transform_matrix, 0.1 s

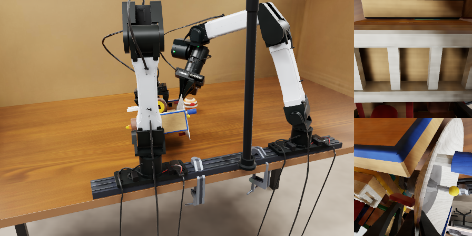R 219 83 151, -39 52 -76, -58 -78 -23, 4. L 189 182 121, -19 -11 -97, -26 -95 16, 63. Camera -722 420 517, 87 -30 -40, -33 -95 -1
right matrix: 0.713 -0.582 -0.390 0.219 -0.354 -0.780 0.517 0.083 -0.605 -0.230 -0.762 0.151; gripper: 0.004
left matrix: 0.945 -0.263 -0.194 0.189 -0.288 -0.951 -0.115 0.182 -0.155 0.164 -0.974 0.121; gripper: 0.063

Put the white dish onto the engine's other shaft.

right matrix: 0.716 -0.580 -0.387 0.221 -0.346 -0.778 0.525 0.083 -0.606 -0.242 -0.758 0.159; gripper: 0.000
left matrix: 0.942 -0.260 -0.211 0.184 -0.300 -0.934 -0.193 0.168 -0.147 0.245 -0.958 0.124; gripper: 0.023
